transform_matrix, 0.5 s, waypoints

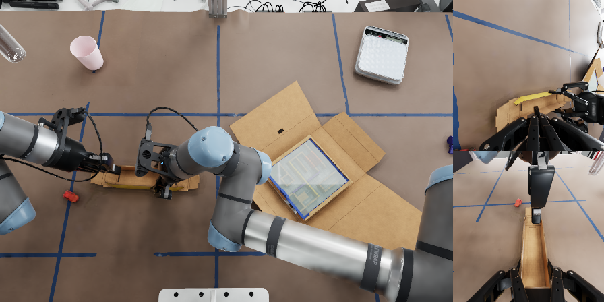R 397 163 19, 2 54 -84, 100 -5 -1, 56. L 409 258 57, -3 -54 -84, -4 -84 54, 1. Camera 189 -20 792, 35 -1 -94, -1 -100 1
right matrix: 0.045 0.999 0.016 0.397 0.843 -0.046 0.537 0.163 0.537 -0.011 -0.844 0.019; gripper: 0.056
left matrix: 0.999 -0.044 -0.030 0.409 -0.053 -0.840 -0.539 0.258 -0.002 0.540 -0.841 0.057; gripper: 0.001

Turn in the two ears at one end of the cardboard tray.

right matrix: 0.045 0.999 0.017 0.397 0.843 -0.047 0.536 0.163 0.536 -0.009 -0.844 0.019
left matrix: 0.999 -0.047 -0.023 0.438 -0.052 -0.899 -0.436 0.288 0.000 0.436 -0.900 0.056; gripper: 0.000
